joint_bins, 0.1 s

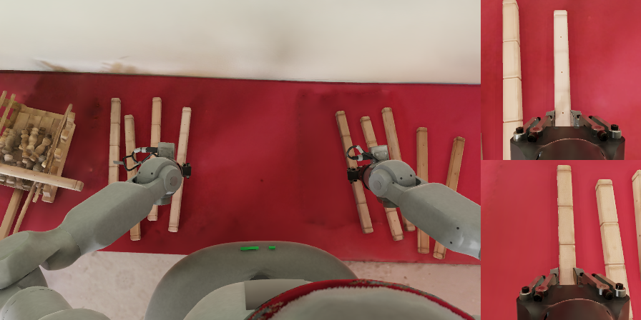R joints -29 44 -45 75 82 -28 23, 440 -276 15, 33 6 -94, 18 -98 0, 20. L joints 37 -50 36 -76 -84 27 -35, 440 231 17, 34 -1 -94, -5 -100 0, 22. Camera 114 47 1247, 27 1 -96, 2 -100 0

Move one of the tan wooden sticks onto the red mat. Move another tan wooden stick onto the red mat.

128 126 129 132 129 127 130 0 128 130 127 124 126 129 125 1
